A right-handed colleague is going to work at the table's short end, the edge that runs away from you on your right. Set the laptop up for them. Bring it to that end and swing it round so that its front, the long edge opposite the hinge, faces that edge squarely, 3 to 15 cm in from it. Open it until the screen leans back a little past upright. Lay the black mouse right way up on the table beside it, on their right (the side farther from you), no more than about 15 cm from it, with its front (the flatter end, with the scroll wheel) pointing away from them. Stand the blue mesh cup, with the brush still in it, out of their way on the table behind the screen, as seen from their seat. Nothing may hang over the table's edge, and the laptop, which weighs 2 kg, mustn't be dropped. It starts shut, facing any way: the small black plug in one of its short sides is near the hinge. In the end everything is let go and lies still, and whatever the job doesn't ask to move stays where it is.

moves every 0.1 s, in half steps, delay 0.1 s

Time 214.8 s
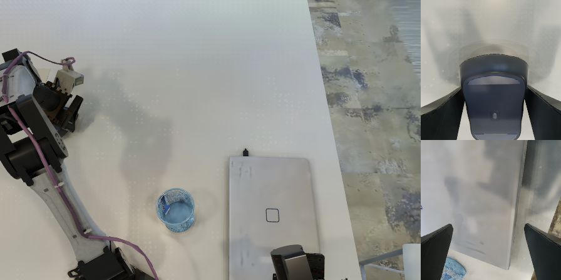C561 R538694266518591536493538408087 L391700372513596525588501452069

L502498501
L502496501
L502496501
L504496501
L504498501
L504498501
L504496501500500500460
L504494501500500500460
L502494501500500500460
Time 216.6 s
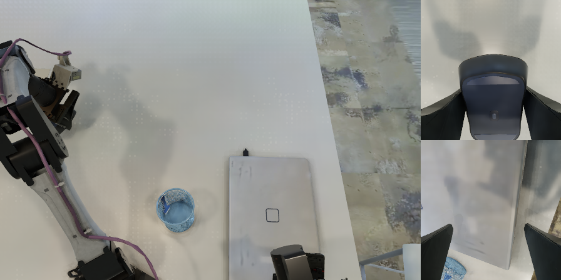C561 R538694266518591536493538408087 L395690368517597518588493452063

L653424507494488469490
L667424508495484464490
R500480500 L669422505495480458490
R501458498 L671420499492478454490
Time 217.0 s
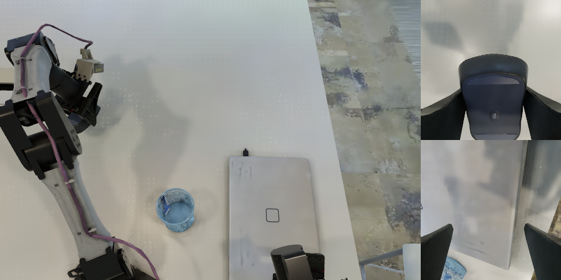C561 R538693266519592535493537407087 L415688368530595507587476456063

R498426501 L677424491486476448490
R499408502507498502500 L681428488481476443490
R500406525513490509500 L684430485478476440490
R504412540518482514500 L684430485477476438490
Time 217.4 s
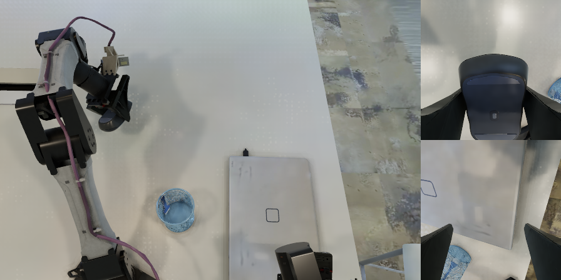C561 R539681266518591537493538408087 L441684366551586500582452469063

R510444561519470518500 L686430482475474434490
R509468574520460522500 L685424487476474434490
R505488583521450524500 L685414487476474432490
R499498583519444526500 L684406485473474430490
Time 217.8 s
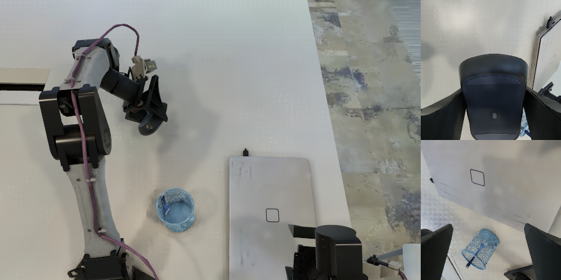C561 R544669281506584554495554416087 L471684363575566494565425488063

R493498584524438529500 L675402483470476433490
R489490585529436532500 L666398477464478435490
R489484585534436535500 L642398475464482443490
R489482585536436536500 L622400468460486449490
